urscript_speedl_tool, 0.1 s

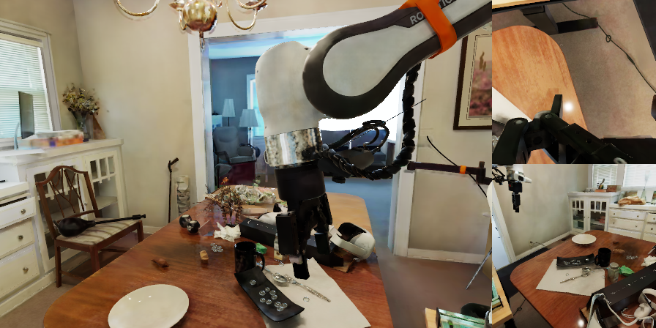R 108 251 415, 17 97 -14, -58 -2 -81, 88. Camera 592, 0 19 98, 100 1 0

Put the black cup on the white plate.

speedl(in_tool([-0.078, -0.071, 0.000, 0.01, -0.16, -0.01]), a=5)
rq_move(116)
